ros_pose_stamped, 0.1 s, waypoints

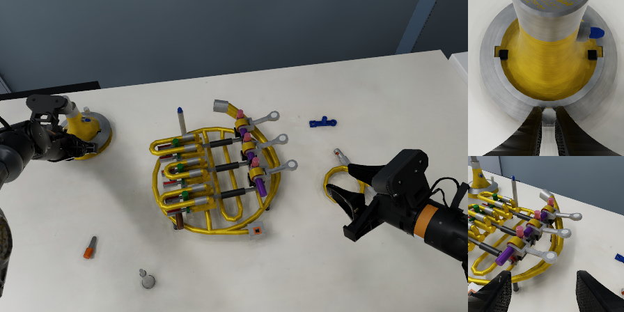R 267 -192 198, 77 48 -42, 53 -85 0, 49. L 530 306 40, 49 -12 -87, -24 -97 0, 11. Camera -5 37 736, 54 -9 -83, -17 -99 0
right_pose: {position: {x: 0.2673, y: -0.1922, z: 0.1985}, orientation: {x: -0.809, y: -0.232, z: -0.519, w: 0.149}}
right_gripper: {position: 0.0494}
left_pose: {position: {x: 0.5296, y: 0.3063, z: 0.0403}, orientation: {x: 0.959, y: -0.115, z: 0.257, w: 0.029}}
left_gripper: {position: 0.0106}

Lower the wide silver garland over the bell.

right_pose: {position: {x: 0.2666, y: -0.1918, z: 0.1982}, orientation: {x: -0.808, y: -0.237, z: -0.519, w: 0.149}}
right_gripper: {position: 0.0511}
left_pose: {position: {x: 0.5296, y: 0.3083, z: 0.0333}, orientation: {x: 0.959, y: -0.114, z: 0.259, w: 0.029}}
left_gripper: {position: 0.0000}
